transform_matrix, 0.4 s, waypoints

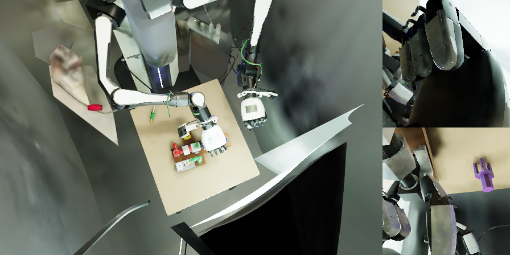R 483 101 40, 8 66 -75, -100 8 -4, 24, tips 43 98 65, 46 48 71, 22 75 5, 35 74 -9, 46 75 -28. L 466 266 64, 12 -40 -91, 92 -31 26, 16, tips 39 -95 71, 39 -51 72, 22 -73 14, 36 -74 -2, 51 -73 -16. Camera 766 -135 1452, -26 10 -96, 37 93 0
right matrix: -0.034 -0.996 0.078 0.483 -0.748 0.078 0.660 0.101 -0.663 -0.036 -0.748 0.040; gripper: 0.024; thumb: 0.043 0.098 0.065; index: 0.046 0.048 0.071; middle: 0.022 0.075 0.005; ring: 0.035 0.074 -0.009; little: 0.046 0.075 -0.028
left matrix: 0.381 0.916 0.122 0.466 0.864 -0.307 -0.398 0.266 -0.328 0.257 -0.909 0.064; gripper: 0.016; thumb: 0.039 -0.095 0.071; index: 0.039 -0.051 0.072; middle: 0.022 -0.073 0.014; ring: 0.036 -0.074 -0.002; little: 0.051 -0.073 -0.016

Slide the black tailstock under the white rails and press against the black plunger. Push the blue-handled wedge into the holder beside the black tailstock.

right matrix: -0.056 -0.995 0.086 0.483 -0.758 0.098 0.645 0.097 -0.650 -0.029 -0.759 0.039; gripper: 0.008
left matrix: 0.381 0.917 0.121 0.466 0.864 -0.307 -0.398 0.266 -0.328 0.256 -0.909 0.063; gripper: 0.000
